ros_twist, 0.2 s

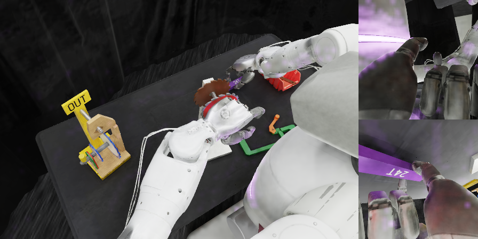R 568 -273 30, 3 26 -96, -99 11 0, 23, tips -44 -80 197, -43 -112 198, -24 -78 98, -3 -82 92, 18 -87 80. L 272 -4 330, -9 -76 -65, 30 -64 70, 24, tips -44 76 196, -43 107 195, -25 75 101, -5 78 96, 15 81 86. Camera 65 416 960, 44 -35 -83, -61 -80 1

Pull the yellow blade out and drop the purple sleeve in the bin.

right_twist: {linear: {x: -0.038, y: 0.034, z: 0.142}, angular: {x: 0.35, y: 0.22, z: 0.05}}
right_gripper: {position: 0.000}
right_thumb: {thumb_x: 0.000, thumb_y: 0.000, thumb_z: 0.000}
right_index: {index_x: 0.000, index_y: 0.000, index_z: 0.000}
right_middle: {middle_x: 0.000, middle_y: 0.000, middle_z: 0.000}
right_ring: {ring_x: 0.000, ring_y: 0.000, ring_z: 0.000}
right_little: {little_x: 0.000, little_y: 0.000, little_z: 0.000}
left_twist: {linear: {x: 0.087, y: -0.083, z: 0.207}, angular: {x: 0.04, y: -1.38, z: -0.26}}
left_gripper: {position: 0.027}
left_thumb: {thumb_x: 0.000, thumb_y: 0.000, thumb_z: 0.000}
left_index: {index_x: -0.002, index_y: 0.005, index_z: 0.002}
left_middle: {middle_x: 0.000, middle_y: 0.000, middle_z: 0.000}
left_ring: {ring_x: 0.000, ring_y: 0.000, ring_z: 0.000}
left_little: {little_x: 0.000, little_y: 0.000, little_z: 0.000}
